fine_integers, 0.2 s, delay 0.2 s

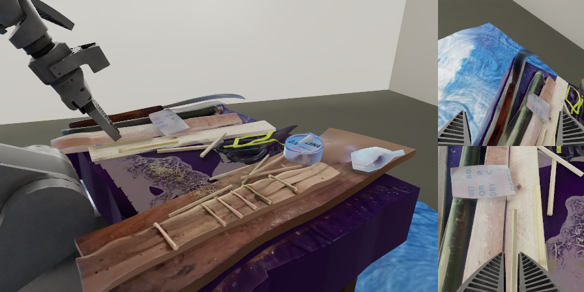R 421 107 33, 50 3 -87, -11 -99 -10, 17. L 355 280 251, 77 2 -64, 33 -87 37, 119. Camera 228 -706 348, 47 78 -40, 86 -52 0
42098,10673,3282,-29589,2068,-7897,1727,35486,27964,25098,25838,6998,12145,11920

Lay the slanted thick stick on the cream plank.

42424,10545,4744,-29590,2212,-7972,2582,35486,27964,25098,25838,6998,12145,11920
